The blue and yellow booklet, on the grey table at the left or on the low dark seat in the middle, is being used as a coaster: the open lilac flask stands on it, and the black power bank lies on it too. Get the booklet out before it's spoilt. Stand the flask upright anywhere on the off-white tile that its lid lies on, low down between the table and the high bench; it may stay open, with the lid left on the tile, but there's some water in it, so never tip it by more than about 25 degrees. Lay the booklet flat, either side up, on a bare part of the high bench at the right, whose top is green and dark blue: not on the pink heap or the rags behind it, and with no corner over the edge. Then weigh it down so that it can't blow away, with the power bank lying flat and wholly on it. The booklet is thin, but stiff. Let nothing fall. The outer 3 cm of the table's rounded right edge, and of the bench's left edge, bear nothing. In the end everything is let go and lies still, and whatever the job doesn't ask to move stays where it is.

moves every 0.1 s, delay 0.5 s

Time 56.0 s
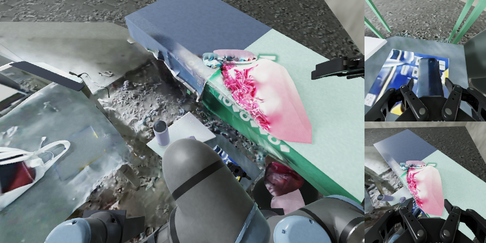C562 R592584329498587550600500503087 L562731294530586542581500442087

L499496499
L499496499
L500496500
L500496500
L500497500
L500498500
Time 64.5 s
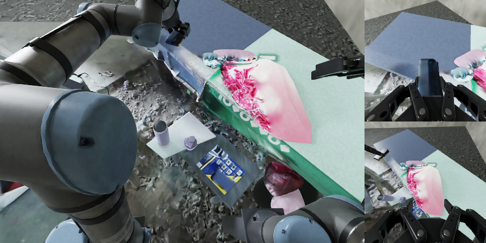C562 R592584329498587550600500503087 L495622424524586546589500454062

L450540574
L454538562
L459535549
L466529538500498500490
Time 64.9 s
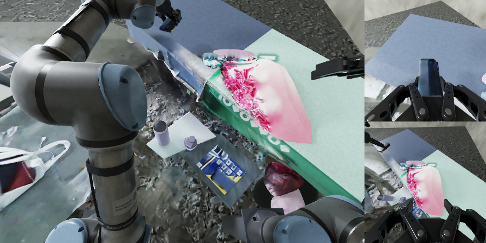C562 R592584329498587550600500503087 L486627452522586546590500456062

L475522526
L483514516
L490508509
L494504505
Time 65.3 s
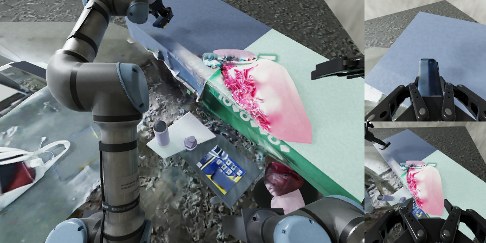C562 R592584329498587550600500503087 L475637472521586547591500458062

L496502502
L497501501
L498500501
L498500501
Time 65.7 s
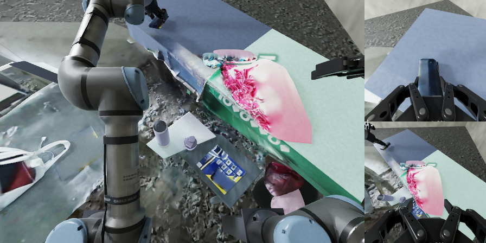C562 R592584329498587550600500503087 L469643479521586547591500459062

hold
hold
hold
hold
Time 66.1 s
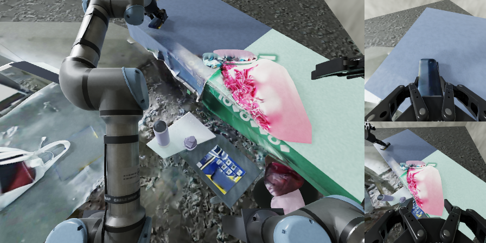C562 R592584329498587550600500503087 L468643480521586547591500459062

hold
L500501499
L500502499
L500503499
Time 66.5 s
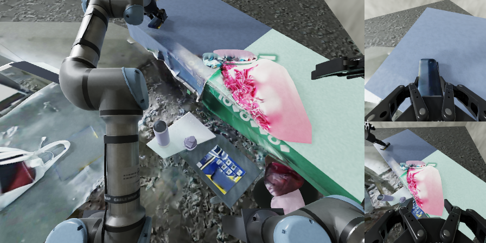C562 R592584329498587550600500503087 L467643480521586547591500459062

L500502499
L500501500
L499500500
L499500500
L499500500
L499500500
L500500500
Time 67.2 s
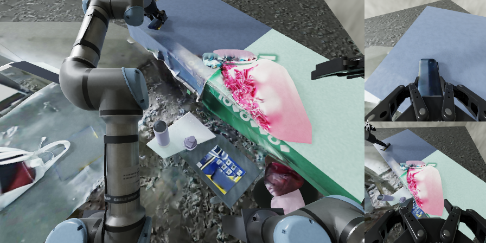C562 R592584329498587550600500503087 L467645480521586547591500459062

L500500500
hold
L500499500
L500500500
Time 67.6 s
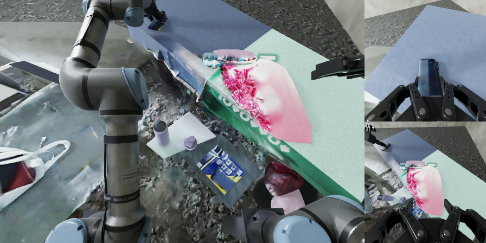C562 R592584329498587550600500503087 L467646480521586547591500459062

hold
L500500500
L500500500
L500500499
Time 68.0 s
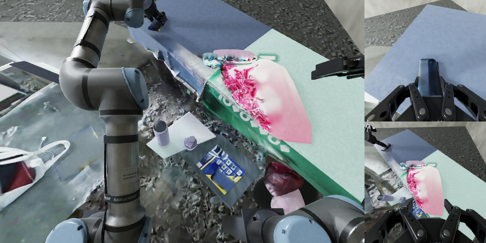C562 R592584329498587550600500503087 L467647480521586547591500459062

L500500500
hold
L500499500
hold
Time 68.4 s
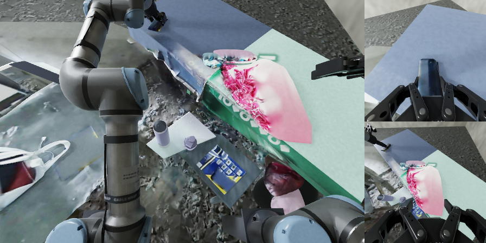C562 R592584329498587550600500503087 L467647480521586547591500459062

L500500500500500500525
L500501500500500500525
L500501500500500500525
L500501500500500500525
L500489500500500500525
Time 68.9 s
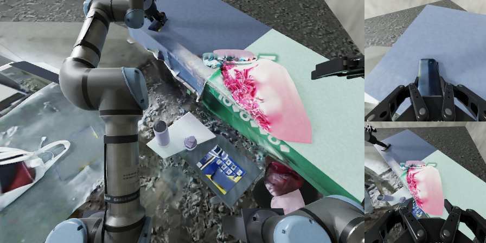C562 R592584329498587550600500503087 L467647480521586547591500459062

L500477500500500500511
L503459491
L506444482
L510436468
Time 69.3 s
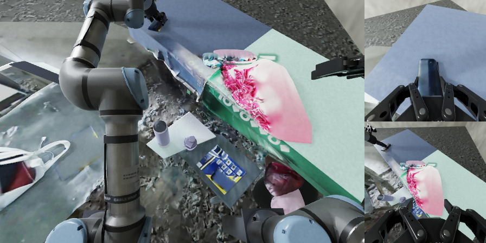C562 R592584329498587550600500503087 L467647480521586547591500459069

L515431457
L518433448
L519434443
L515450455
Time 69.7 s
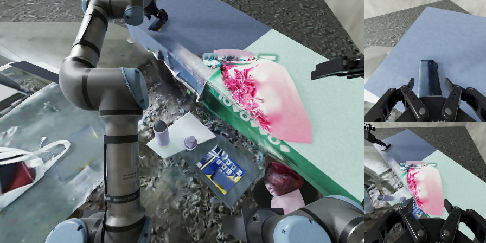C562 R592584329498587550600500503087 L467643479521586547591500459087

L511465468
L507480481
L504489490
L503494495
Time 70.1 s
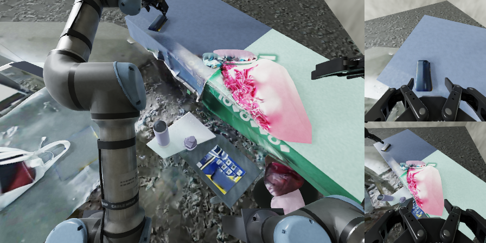C562 R592584329498587550600500503087 L470627470521586547591500459087

L502496498
L502497499
hold
hold
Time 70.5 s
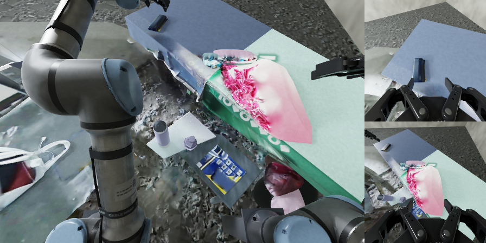C562 R592584329498587550600500503087 L472618462521586547591500459087

hold
hold
hold
L501501499
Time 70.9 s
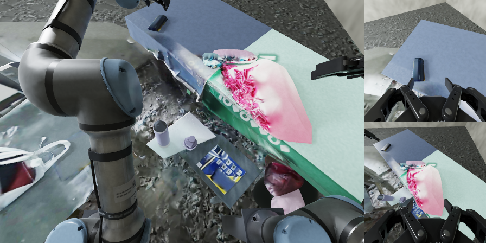C562 R592584329498587550600500503087 L473617461521586547591500459087

L505502495500499499500
L512503487499497498500
L521505476498495496500
L530506465497493494500
L538508453497492493500
L545511440496490491500
L550514428495489490500
L553518416495487489500
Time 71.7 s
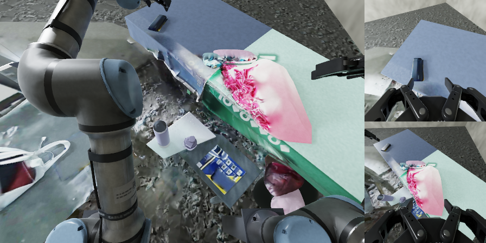C562 R592584329498587550600500503087 L474617459521586547592499460087

L554522404494486489500
L553526393494486488500
L550530384493485488500
L537525409495489491500
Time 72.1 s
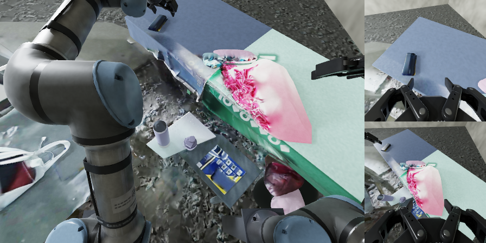C562 R592584329498587550600500503087 L482619449523586546594493467087

L534527404494489491500
L530530399494488491500
L529534389494487491500
L527538381493487490500
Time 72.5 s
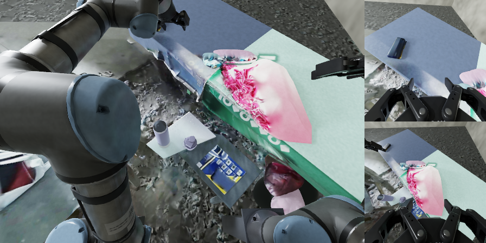C562 R592584329498587550600500503087 L494623427525586545596483478087

L523539380493487491500
L518539385493488491500
L513537394494489492500
L509533408495491493500
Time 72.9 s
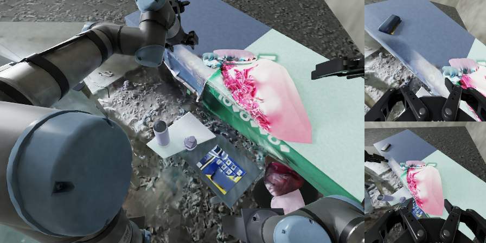C562 R592584329498587550600500503087 L503630403528586543596475489087

L506527425496492494500
L504520445497495496500
L502513464498496498500
L501508479
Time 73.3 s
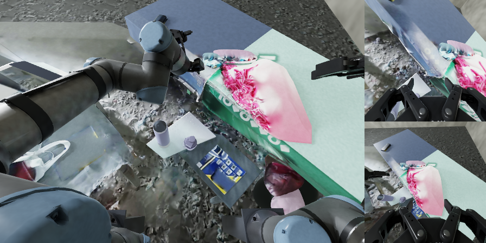C562 R592584329498587550600500503087 L508638374530586541594467501087

L500505489
L500503494
L500502497
L500501498
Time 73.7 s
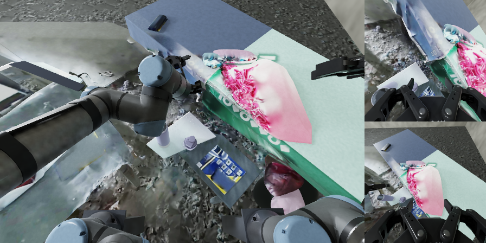C562 R592584329498587550600500503087 L509645355531586540592462508087

hold
hold
L502503500
L509511499499499499500
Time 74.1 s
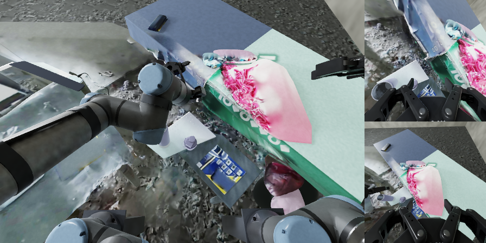C562 R592584329498587550600500503087 L509646352531586540592462510087

L519524496499497497500
L531541491497495496500
L543557484497492495500
L554572474496490493500
L562584463495488492500
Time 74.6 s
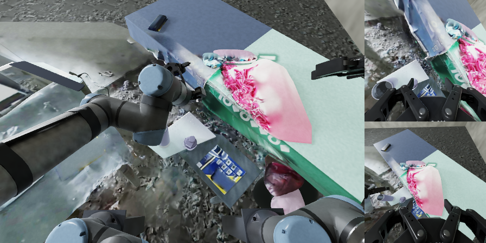C562 R592584329498587550600500503087 L509647351531586540592462510087

L566594450494487491500
L552574457495489493500
L551578446495489492500
L548581435495488491500
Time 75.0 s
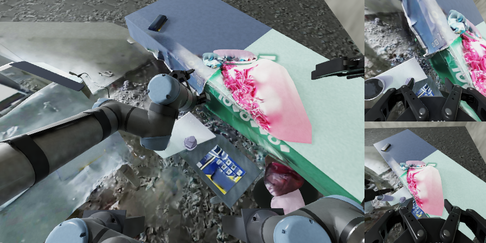C562 R592584329498587550600500503087 L516655349532586540590460515087

L548588421494486489500
L536570434495489491500
L531570425495488491500
L525567419495488490500
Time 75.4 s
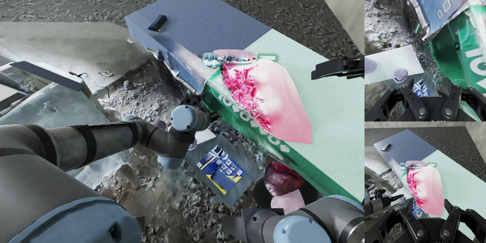C562 R592584329498587550600500503087 L530675339534586539585455525087

L520568411494488490500
L514565408494487489500
L508559411494488490500
L502549420494490491500
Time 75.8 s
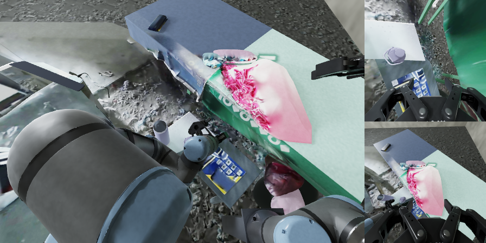C562 R592584329498587550600500503087 L541694322536585539579450536087

L498539434495492492500
L497528451496494494500
L497518469498496496500
L498511482499497498500
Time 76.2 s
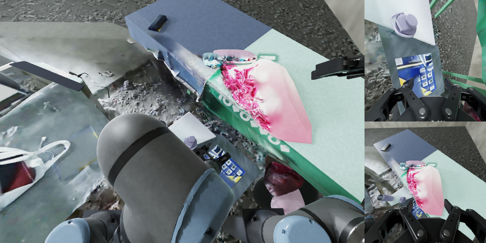C562 R592584329498587550600500503087 L546709302539583539570445546087

L498506491
L499504496
L499502498
L500502499
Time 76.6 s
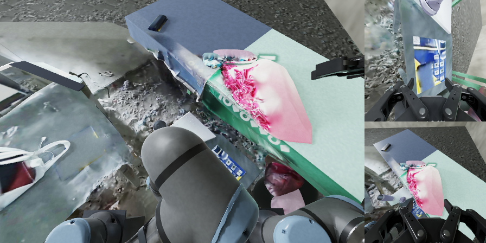C562 R592584329498587550600500503087 L545719285542582538563443553087

hold
hold
hold
hold
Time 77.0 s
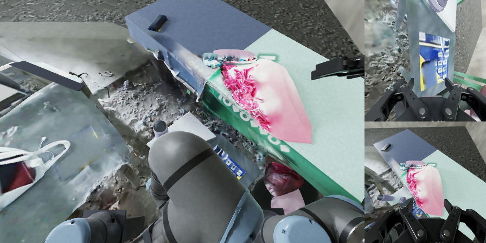C562 R592584329498587550600500503087 L545721282542582539561442555087

hold
L500501501
L500502500
L500503500
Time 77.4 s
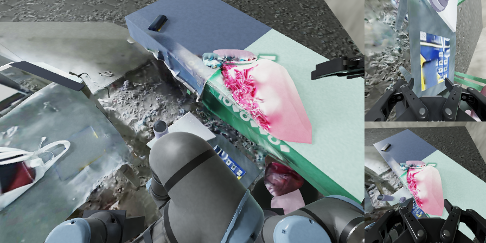C562 R592584329498587550600500503087 L545721282542582539561443555087

L500503500
L500503500
L500503500
L500503500
L500503500
L500503500
L500504500
L500504500
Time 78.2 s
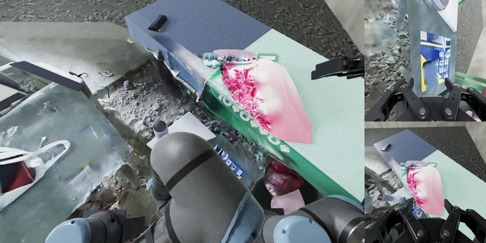C562 R592584329498587550600500503087 L545722282542582539561443555087

L500504500
L500504500
L500503500
L500503500
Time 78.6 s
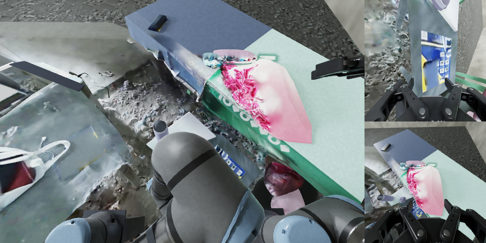C562 R592584329498587550600500503087 L545723282542582539561443555087

L500503500
L500503500
L500504500
L500504500
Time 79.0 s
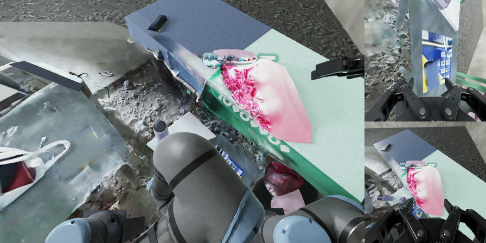C562 R592584329498587550600500503087 L545724282542582539561443555087

L500504500
L500504500
L500503500
L500503500
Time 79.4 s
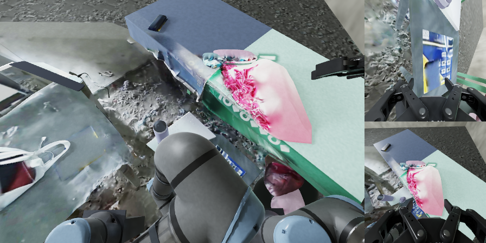C562 R592584329498587550600500503087 L545725282542582539561443555087

L501503500
L501503500
L501503500
L500504500
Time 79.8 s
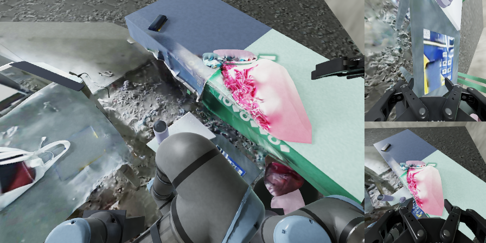C562 R592584329498587550600500503087 L545726282542582539561443555087

L500504500
L500504500
L500504500
L500503500
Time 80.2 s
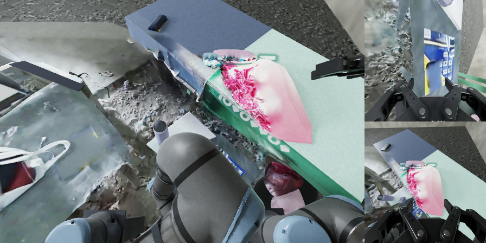C562 R592584329498587550600500503087 L545727282542582539561443555087

L500503500
L500503500
L500503500
L500504500
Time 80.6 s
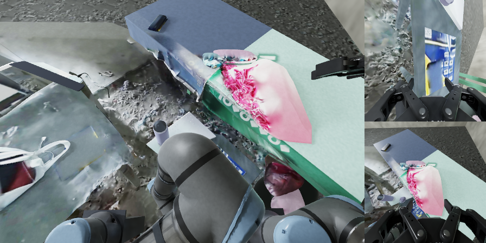C562 R592584329498587550600500503087 L545728282542582539561443555087

L500504500
L500504500
L500504500
L500503500
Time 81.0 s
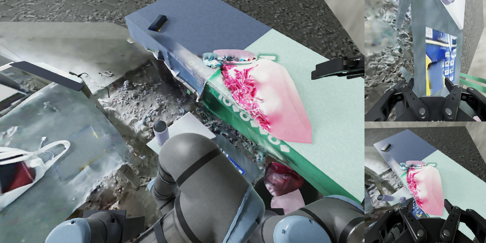C562 R592584329498587550600500503087 L545729282542582539561443555087

L500503500
L500503500
L500503500
L501503500
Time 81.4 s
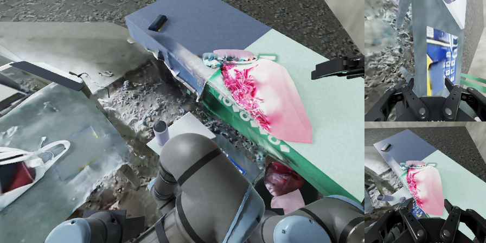C562 R592584329498587550600500503087 L545730282542582539561443555087

L501504500
L501504500
L500504500
L500504500
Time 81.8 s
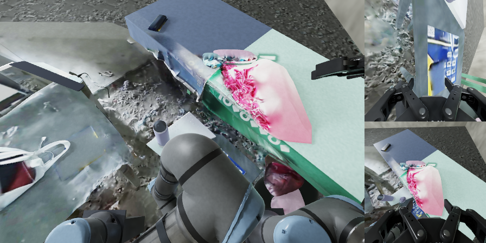C562 R592584329498587550600500503087 L545731282542582539561443555087

L500503500
L500503500
L500503500
L500503500
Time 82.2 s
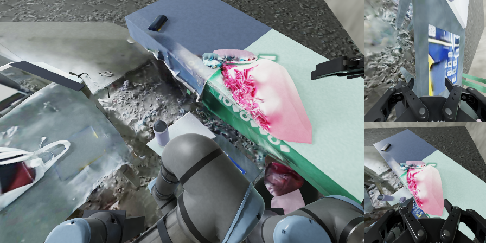C562 R592584329498587550600500503087 L545732282542582539561443555087

L500504500
L500504500
L500504500
L500504500
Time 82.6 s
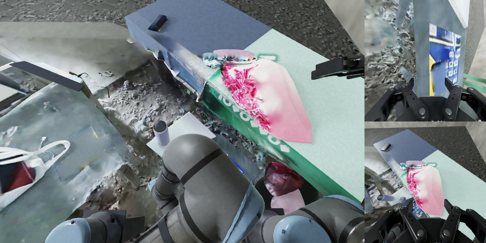C562 R592584329498587550600500503087 L545733282542582539561443555087

L500503500
L501502500
L501502501
L501503501
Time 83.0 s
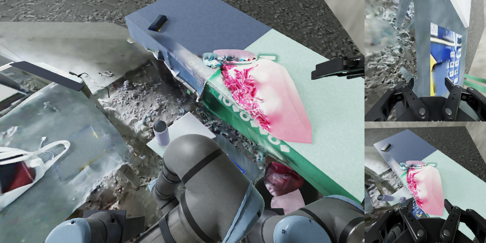C562 R592584329498587550600500503087 L545734282542582539561443555087

L501503501
L501503501
L502503501
L501502501
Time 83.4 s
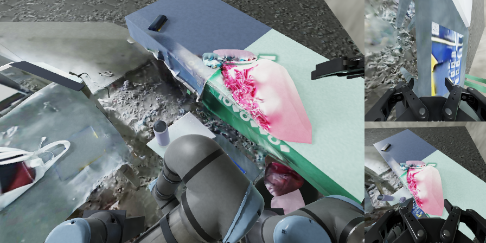C562 R592584329498587550600500503087 L545735282542582539561443555087

L501502501
L501502501
L501502501
L501502501
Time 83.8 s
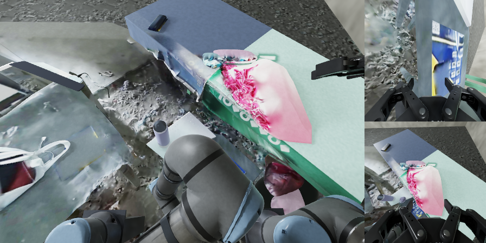C562 R592584329498587550600500503087 L545736282542582539561443555087

L501503501
L501503501
L501503501
L500503501
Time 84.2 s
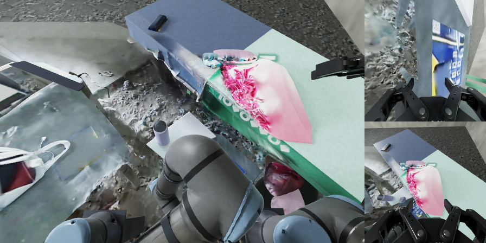C562 R592584329498587550600500503087 L546736282542582539561443555087

L500502500
L500502500
L500502500
L500502500
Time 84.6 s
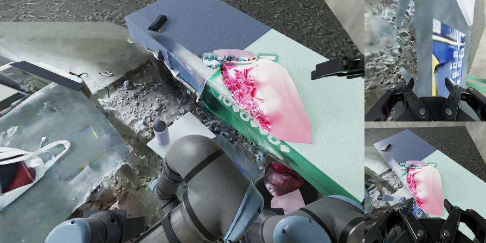C562 R592584329498587550600500503087 L546737283542582539561443555087

L500502500
L500502500
L500500500
hold
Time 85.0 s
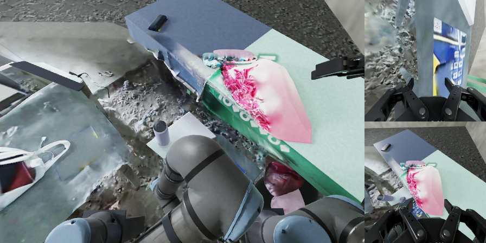C562 R592584329498587550600500503087 L546738283542582539561443555087

hold
L499498499
L499497499
L499496499
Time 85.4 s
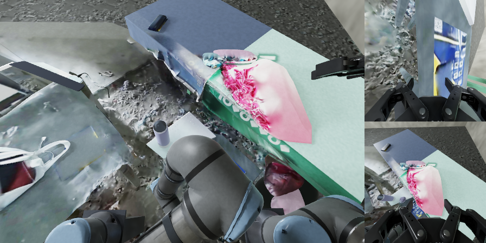C562 R592584329498587550600500503087 L546738283542582539561443555087

L499495499
L500496500
L500496500
L501497500
L500497500
L500498500
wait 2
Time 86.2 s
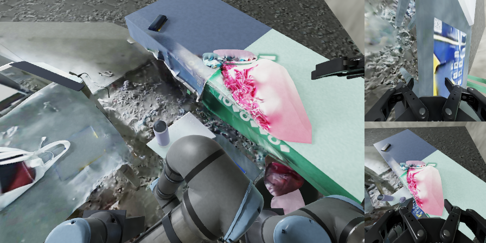C562 R592584329498587550600500503087 L546738282542582539561443555087

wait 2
L501501500
L501503500
L501503500
L500504501
L499504500
L498504499
L497503498
L496503496
L494502495
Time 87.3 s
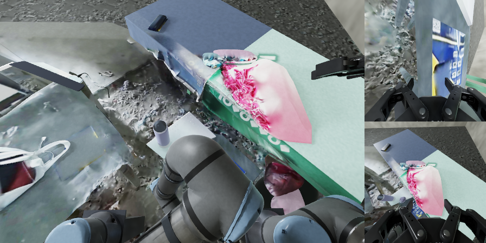C562 R592584329498587550600500503087 L546737283542582539561442555087

L492502493
L491502492
L491502492
L491502492
